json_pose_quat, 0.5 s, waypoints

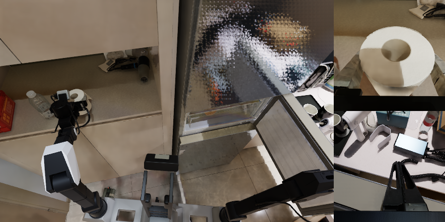R 154 -787 374, 42 -70 -57, -86 -51 0, 0. L 424 456 369, 93 27 -24, 28 -96 0, 87. Camera -94 -30 1048, 57 4 -82, 6 -100 -1
{"right": {"position": [0.154, -0.787, 0.374], "rotation": [0.228, 0.771, -0.438, 0.401], "gripper": 0.000}, "left": {"position": [0.424, 0.456, 0.369], "rotation": [0.088, -0.781, -0.110, -0.609], "gripper": 0.087}}

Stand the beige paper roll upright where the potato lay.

{"right": {"rotation": [0.228, 0.771, -0.439, 0.401]}, "left": {"position": [0.409, 0.458, 0.351], "rotation": [0.093, -0.781, -0.109, -0.608], "gripper": 0.046}}
